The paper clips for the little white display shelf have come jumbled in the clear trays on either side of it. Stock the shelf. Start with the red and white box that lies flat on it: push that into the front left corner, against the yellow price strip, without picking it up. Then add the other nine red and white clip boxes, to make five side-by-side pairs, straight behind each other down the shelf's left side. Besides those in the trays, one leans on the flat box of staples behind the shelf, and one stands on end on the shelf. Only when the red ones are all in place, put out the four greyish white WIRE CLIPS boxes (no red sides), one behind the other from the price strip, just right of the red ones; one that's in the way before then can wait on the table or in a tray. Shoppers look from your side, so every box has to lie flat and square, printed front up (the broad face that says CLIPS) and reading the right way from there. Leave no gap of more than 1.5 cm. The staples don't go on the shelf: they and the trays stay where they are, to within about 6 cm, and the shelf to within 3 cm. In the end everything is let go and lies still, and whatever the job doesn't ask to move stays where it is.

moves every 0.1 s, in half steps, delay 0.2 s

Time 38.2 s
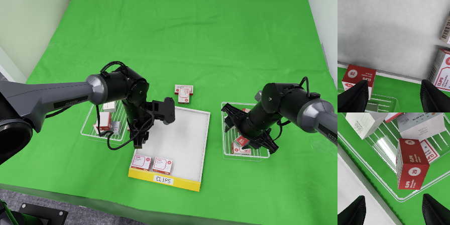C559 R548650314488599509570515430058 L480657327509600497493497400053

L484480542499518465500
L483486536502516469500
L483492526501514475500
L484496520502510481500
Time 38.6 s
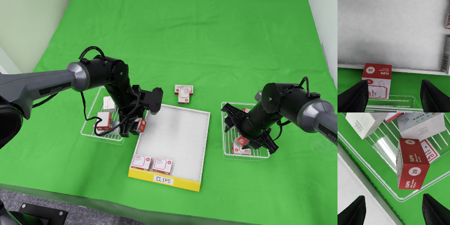C559 R548650314488599509570515430058 L477655333524597492484496401053

L485500515501508484500
L486502511501506487500
L488504509501506487500
L486506509500504490500
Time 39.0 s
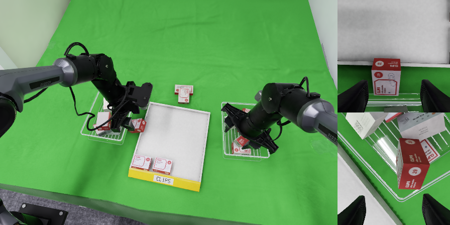C559 R548650314488599509570515430058 L475655336534593490478497402053

L486506509500504490500
L490506508500504492500
L493506504
L496504501
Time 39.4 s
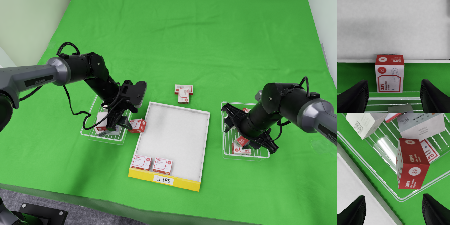C559 R548650314488599509570515430058 L473656337539592489477499403053

L496504499
L496504499
L496504499
hold
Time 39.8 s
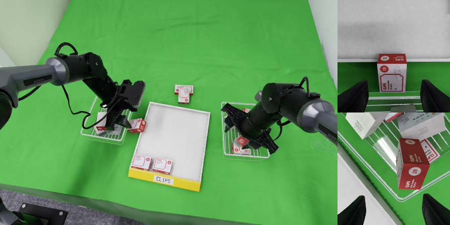C559 R548650314488599509570515430058 L473656338540591490476500403053

hold
hold
hold
hold
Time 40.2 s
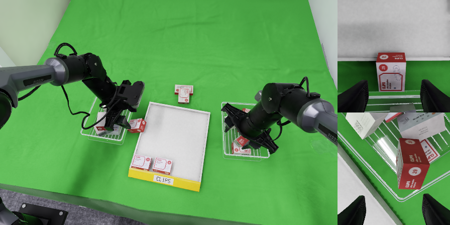C559 R548650314488599509570515430058 L472656338540591490476500403053

L506514501498500502500
L512526499
L516532501498498502500
L517522503
L516518501
L514514499
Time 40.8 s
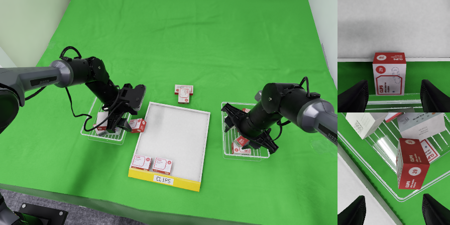C559 R548650314488599509570515430058 L473661338539591489476498403053

L514514499
L512514498
L511516496
L511516496
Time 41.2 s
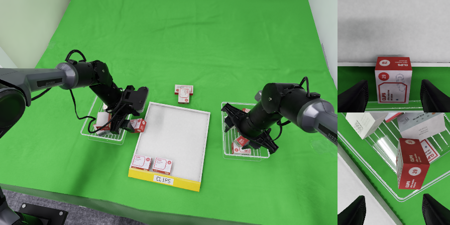C559 R548650314488599509570515430058 L474664338539591489477498403053

L509510496
L507504494
L505500495
L505500495
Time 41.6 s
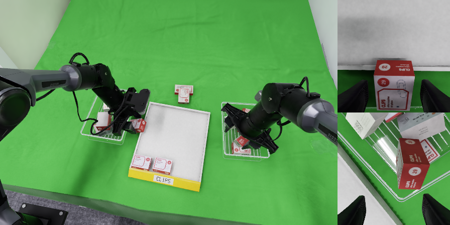C559 R548650314488599509570515430058 L475666338539591489478498403053

L505500497
L505498497
L505498497
L504498499
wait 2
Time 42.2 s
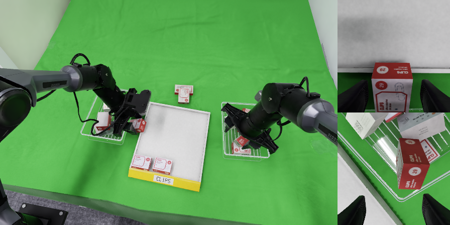C559 R548650314488599509570515430058 L476666338539591489477498403053

hold
R500500500500500500484 L500498500500500502475
R500500500500500500484 L500498502500500502475
R500500500500500500492 L500500500500500500486
L498500502500500500492
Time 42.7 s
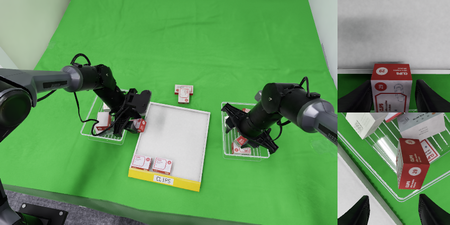C559 R548650314488599509570515430047 L476666338539591489477498403040

L500498502500500500492
L500500502500500500492
R520494500501506504500 L500478500
R538488498502514508500 L498458500
R550482496504518509500 L498440500
R553482491504516511500 L500428500
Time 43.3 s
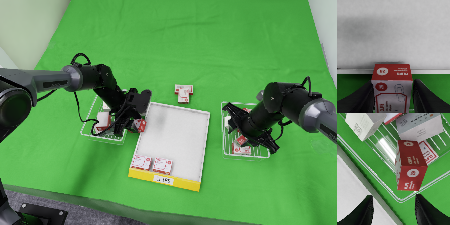C559 R551649315486599510566517427043 L476665337539591488477498403037

R534492487502510508500 L510454478497502513490
R516500486 L519484455493504526490
R501506487 L524504440495506534490
R498506488 L521510436496504538490
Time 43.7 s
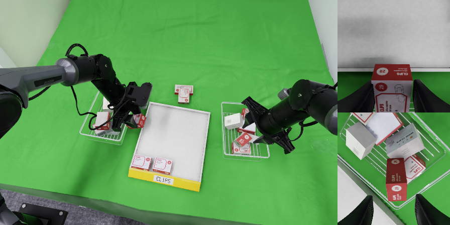C559 R558646315483597515558522422043 L478657335534593487476495403037

R496506489 L517512443500500539490
R496506489 L512510452504498538490
R496506491 L506508468506498527490
R497504495 L503506477509498525490
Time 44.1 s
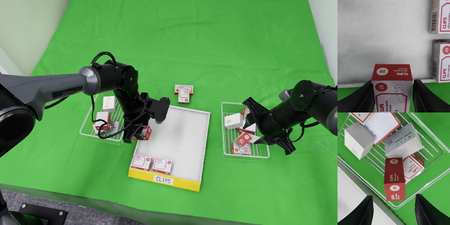C559 R558646314483597514558522422043 L482659325513598486475490404037

L504504479511498522490
L506502480511498522490
L503500485508498517490
L504500489507498515490
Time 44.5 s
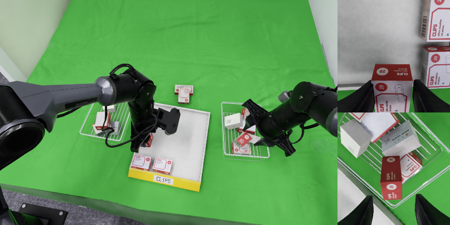C559 R558647314483598514559521422043 L483659322502600491476492403037

L502500489509498514490
L506498489511498514490
L506498489514498516490
L503498493511498512490
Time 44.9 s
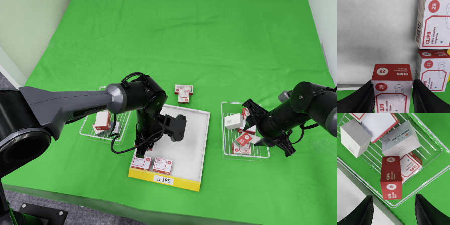C559 R558647314483598514559521422043 L484659319494600496478495403037

L499498496506500507490
hold
hold
hold
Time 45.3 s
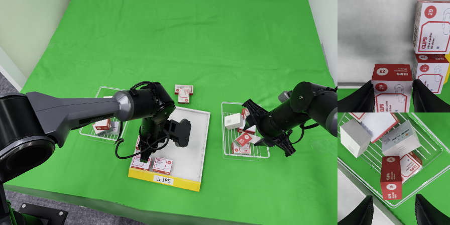C559 R558647314483598514559521422043 L485659318489599500478498402037

R495512505 L498512502
R490524508500498498500 L498524502
R490536508 L500532502
R492542510 L502532502
R496538509 L500530502
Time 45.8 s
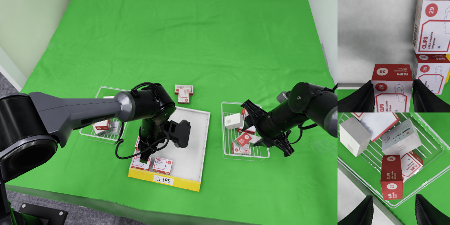C559 R557648314483598513560521423043 L485660318488599500478497403037

R496526509 L500520500
R495522507 L498518498
R495522507 L495516497
R495526507 L495518497
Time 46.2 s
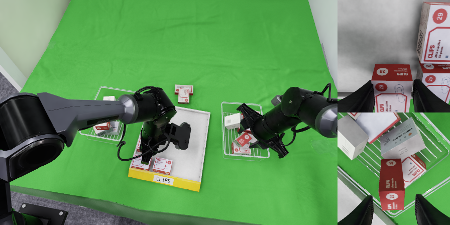C559 R556653314483598513560520423043 L485664318489599500478498403037

R495526505 L496520499
R497526505 L498520498
R497522505 L498518498
R497516505 L498512498
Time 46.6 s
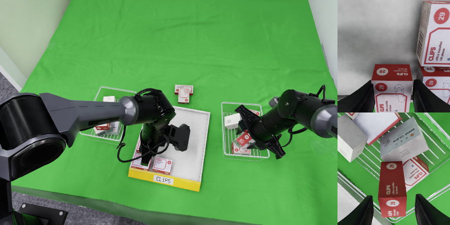C559 R555656315483598513560520422043 L485666318489599500478498403037

R499510504 L498508498
R499508504 L498508498
R499508504 L496508499
R499508504 L496508499
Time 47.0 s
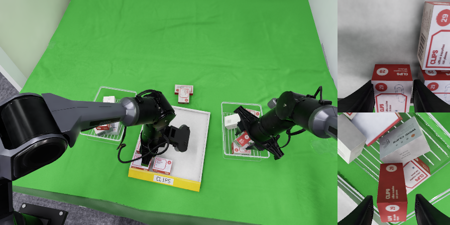C559 R555657315483598513560521422043 L485667318489599500478498402037

R498506502 L495506497
L495506497
L495506497
L496506499
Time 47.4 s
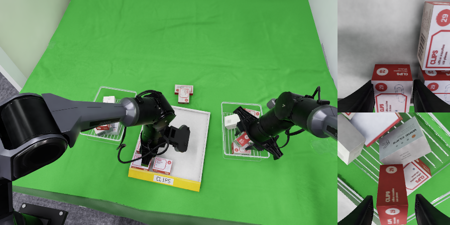C559 R555658315483598513560520422043 L485667318489599501478498403037

L496506499
L496504499
L496504499
L496504499
L497504497
L497504497
L496504499
L496504499
R500500500500500500474 L496504499500498502514
R500500500500500500474 L497504497500500502507
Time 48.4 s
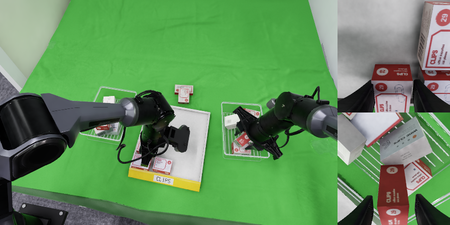C559 R555658315483598513560520422043 L485667318489599501478499403037

R500500500500500500486
R500500500500500500491 L502496498
R500500500500500500492 L502494500
R500500500500500500492 L502494500
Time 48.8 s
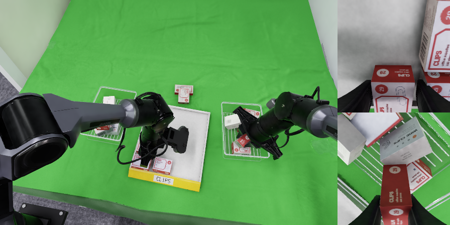C559 R555658315483598513560520422026 L484668318489599502478499403044

L502494500
R500478500 L504476499
R500454500 L506456499
R502434502 L508440498
R501420504 L513430501
R479444498502492508490 L523424512501492484500
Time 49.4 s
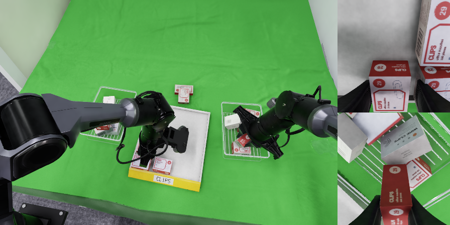C559 R555655315483598512560521423026 L484666317486599501478498403044

R454472493500482518490 L531418522498482472500
R434490489500472527490 L535412529498478462500
R424494489500468531490 L534406536498476460500
R422494490503470532490 L532404536500478459500
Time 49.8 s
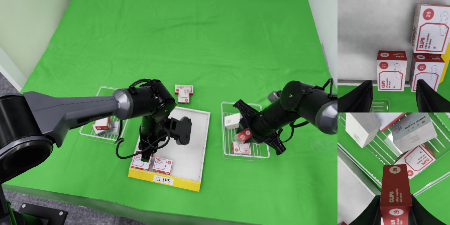C559 R549648315474596511564526427025 L487654318495600498485498401044

R424494489503470532490 L530402537500480459500
R447494491503480524490 L522424528501486467500
R449494490503480524490 L520422526502486469500
R447492491505480525490 L518414529503486467500
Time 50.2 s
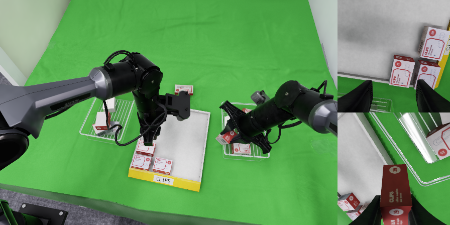C559 R538648314458590508569538438025 L490641323514599497497497400044

R451492492505482522490 L518420527504488469500
R450488494507482523490 L516414527505488466500
R448486497507482525490 L514408528505488466500
R452486496507484523490 L514412526506490468500
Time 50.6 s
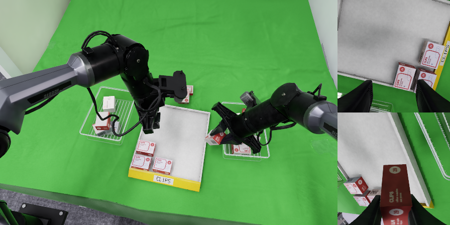C559 R531647314447585508569548446025 L492632326527596498503497400044

R446484497512482526490 L510434520491448477500
R441480500515482532490 L507460515472408485500
R435474503520480535490 L504476511457376489500
R436470507522482536490 L504478511453366490500
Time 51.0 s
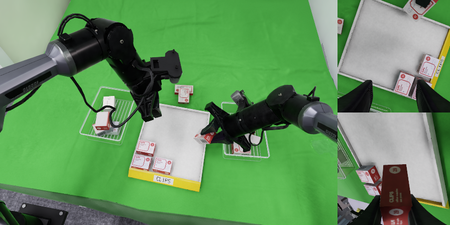C559 R525646314437578508567559454025 L493624328536593500518493402044

R439466511526484535490 L506480509453362490500
R442464514528486535490 L504480511453360490500
R445464520531490532490 L504480511453360490500
R450462523531492532490 L505480513455364489500
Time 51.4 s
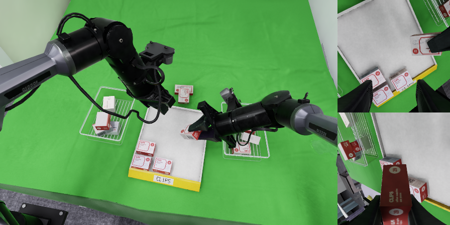C559 R514643317423562512557577470025 L492624326535594502583470453044

R466470515523494524490 L507480513471404490500
R473472516523496520490 L507482513473414489500
R475472516522498518490 L507480513478418490500
R475472516523498520490 L507482513476416491500
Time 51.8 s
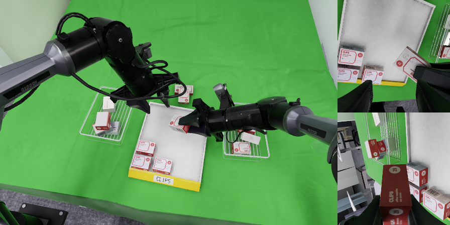C559 R508640321416550518548586484025 L493623325533594503593467516044

R482476510515498515490 L505482515486440491500
R485478507513498514490 L505482515488450492500
R487480507513498512490 L505482513490454492500
R486480509515498513490 L505482513488448492500
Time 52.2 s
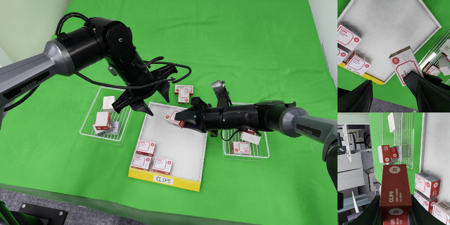C559 R506638324413544523543590492025 L493623325532595502581472551044

R486478509515500513490 L505482515488448492500
R486478509515500513490 L505482515488448492500
R487478507513500512490 L505482515492456491500
R491482504508498509490 L505482515498472492500
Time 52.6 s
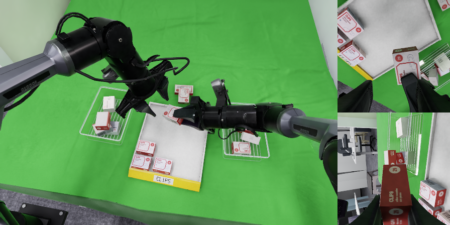C559 R505637326412539527540592497025 L494623325531595502565478573044

R494484499506498507490 L505482515505486493500
R493486497503496505490 L503482516507494494500
R493484495503496505490 L503482516507496494500
R493486495501496506490 L505482515507496494500
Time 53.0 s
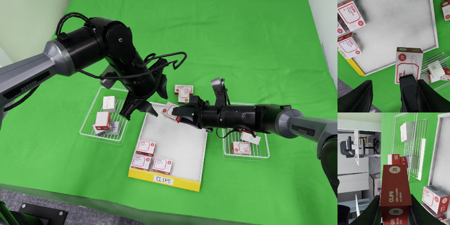C559 R504636327412536530538592500025 L494623325530595501554482582044

R493486495501496506490 L503482516507496494500
R495486497503498505490 L503484514507496494500
R498490498 L502488510507498494500
R498494500 L501492506
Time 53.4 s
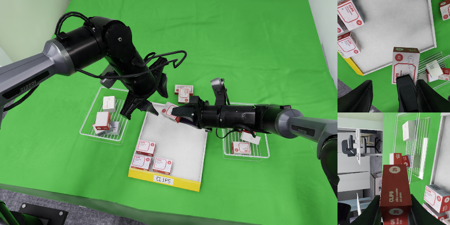C559 R503635327411535528536593501025 L495622326532595503553480582044

hold
L498504500
L498504498
L498504498
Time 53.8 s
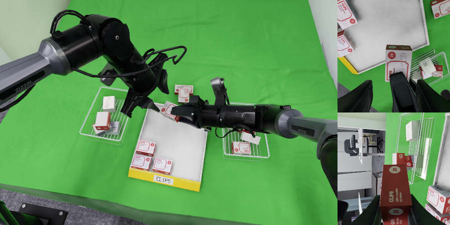C559 R503635327410533529535593502025 L495620326534594505552477582044

L498504498
hold
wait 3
L514518507500504500513
L523532512502506500513
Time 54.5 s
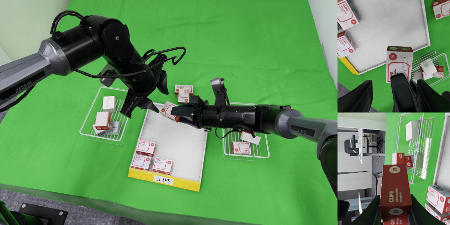C559 R503635327410533529535593502025 L495621326533594505552477582044

L528540515502508500508
L523532512500506500500
L521530504
L520528500
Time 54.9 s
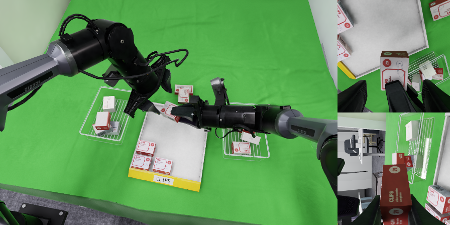C559 R503635327410533529535593502025 L497624329533594506553476581056

L522526499
L520526496
L517528494
L515528493
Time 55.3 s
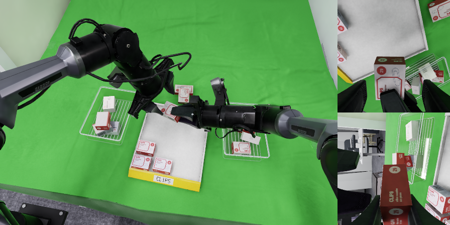C559 R503635327410533529535593502025 L498627330534594507554475580057

L515528493
L515526493
L515520493
L512514491
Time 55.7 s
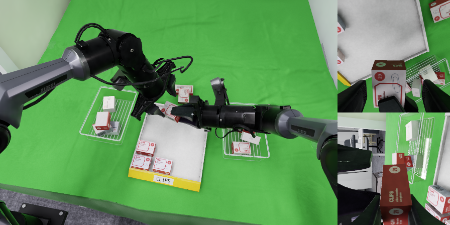C559 R503635327410533529535593502025 L499630330534594507554475580057

L510512492
L509510492
L509510492
L509510492
L507508492
L505504495
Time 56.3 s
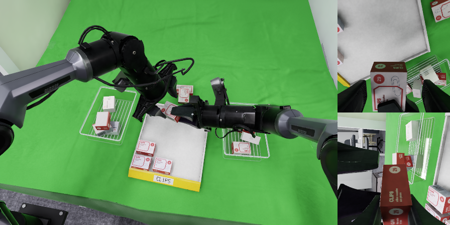C559 R503635327410533529535593502025 L500632330534594506554476580057

hold
hold
hold
hold
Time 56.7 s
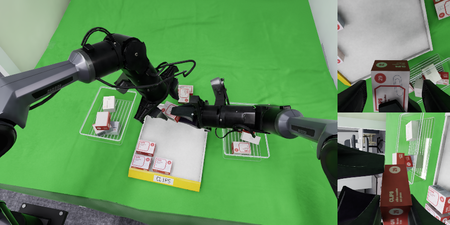C559 R503635327410533529535593502025 L501633329534594505555476580057

L500500500500500500471
L500500500500500500471
L500500502502500500484
L500500502502500500492
L500500502502500500492
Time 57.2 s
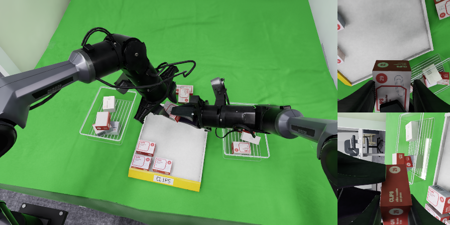C559 R503635327410533529535593502025 L501633329534594505555477580037

L500500502502500500492
hold
hold
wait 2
R500498500498498500514
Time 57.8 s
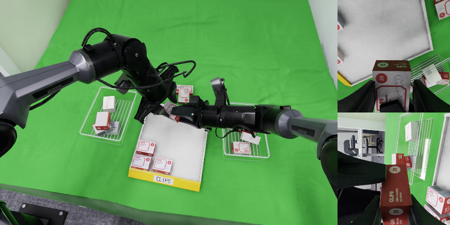C559 R503635327411534529536593502025 L501633329534594505555476580037

R500498498498498500513
R500498500498500500509
hold
L496498499
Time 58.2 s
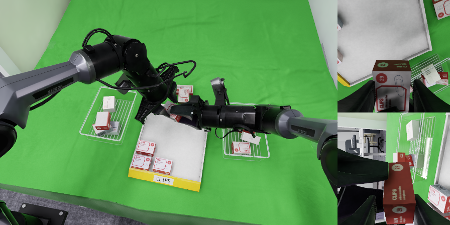C559 R503634326410533529535594501037 L501633329534594506555475580037

R502502502 L498498498
R518496498 L498498498517544503490
R533490493 L498498498534588505490
R545488489 L498498498548620506490
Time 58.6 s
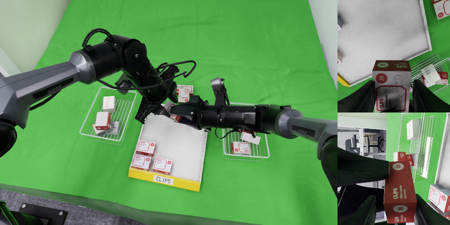C559 R503634326410533528535594501037 L501633329534594506556475579037

R552484483 L498498498552632505490
R536508466490492492500 L498498500554634505490
R522532448480486482500 L500498500554634505490
R515552437473482471500 L500498500554634503490
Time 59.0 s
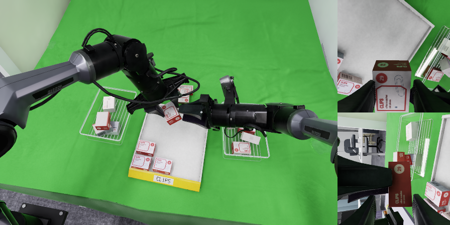C559 R509632325410534529536593503037 L500633329536593506590464523037

R519558435473482467500 L500498500554634503490
R528562441476486462500 L498498500554634505490
R534562446477488460500 L500498500554634505490
R539560451479490457500 L498498500554634505490
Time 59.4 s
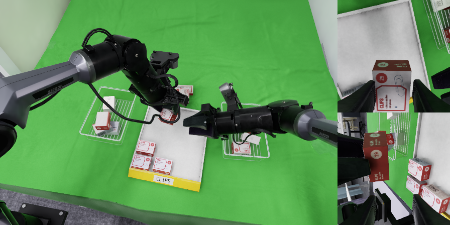C559 R512637316414549515549587497037 L500633330539592505577470444037

R545558454480492455500 L498498502554634505490
R553554460484496454500 L499516494535596509490
R558552467488496453500 L501532485517556513490
R564548474492498453500 L503544477504526518490
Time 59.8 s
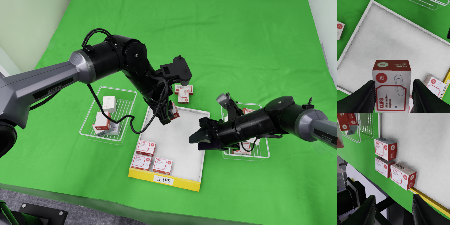C559 R520646307429570501570571492037 L500634331540592501509497400037

R569544479494500452500 L504548471498516521490
R573538489498502451500 L501550467498514521490
R576534494500502453500 L499550467498512521490
R578526502504504452500 L498548470498510521490
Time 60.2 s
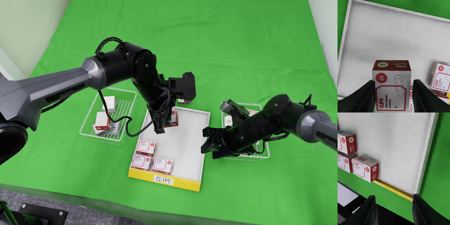C559 R530652304449586497586550491037 L501640327530595498496500400037

R580520510508504453500 L496548470498510521490
R580512520515504454500 L493550469498510521490
R579506526517506455500 L491548469498512521490
R554504521514504470500 L493534477497508515490
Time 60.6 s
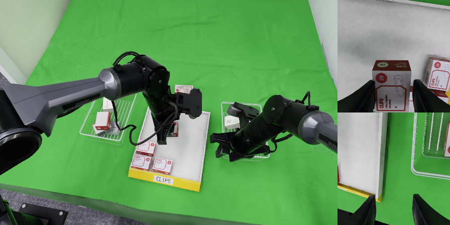C559 R542654303473596499596527492037 L501647323521598498489500401037

R546500523513504475500 L492530481499506515490
R540496524515502476500 L492526481499504515490
R540494524516502478500 L492528481499506515490
R534494524515502483500 L490524484498504511490
